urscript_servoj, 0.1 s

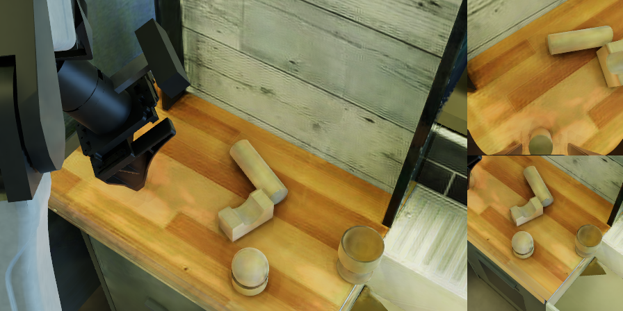R joints 42 120 79 -43 29 76, 322 228 33, 39 -30 -87, -58 -81 2, 55. Camera 16 -131 633, 51 34 -79, 56 -83 0
servoj([0.7334, 2.1029, 1.3827, -0.7464, 0.5116, 1.3215])
rq_move(64)

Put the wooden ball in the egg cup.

servoj([0.7310, 2.0590, 1.4548, -0.8499, 0.5089, 1.3196])
